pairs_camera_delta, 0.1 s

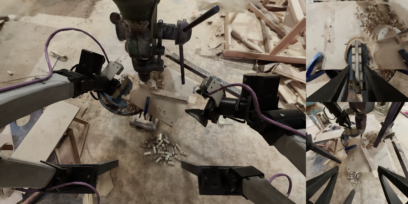R 149 -1 475, -70 -15 70, 54 -75 38, 88. L -172 -85 611, 27 -10 96, 83 52 -18, 32. Camera 612, 1 -35 -94

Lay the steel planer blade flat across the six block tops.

R: position x=+0 y=+0 z=+0 rotation rx=-0.1 ry=+0.0 rz=+0.0 grip=+1 | L: position x=+0 y=-3 z=-5 rotation rx=+0.5 ry=+0.0 rz=-0.4 grip=+1
